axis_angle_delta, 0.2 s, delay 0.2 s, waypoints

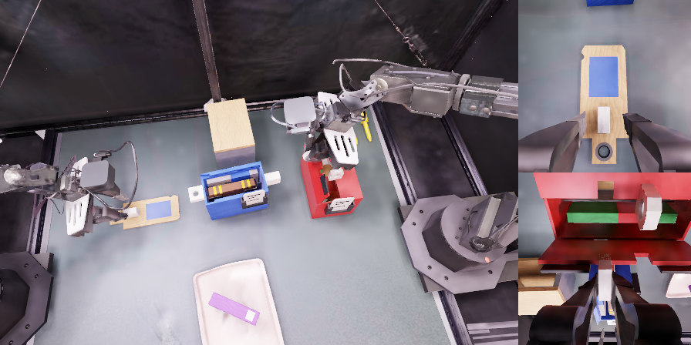R 184 -179 148, 0 43 -90, -100 -1 0, 10. L 162 220 61, 2 -51 -86, -100 -4 0, 32. Camera -122 -38 732, 43 -6 -90, -14 -99 0

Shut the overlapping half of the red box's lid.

right position: 0.0 -1.8 -0.1; rotation: 1.00 0.01 -0.04 20.8; gripper: 0.6
left position: -0.1 0.0 0.0; rotation: -0.15 -0.39 0.91 0.3; gripper: 3.3
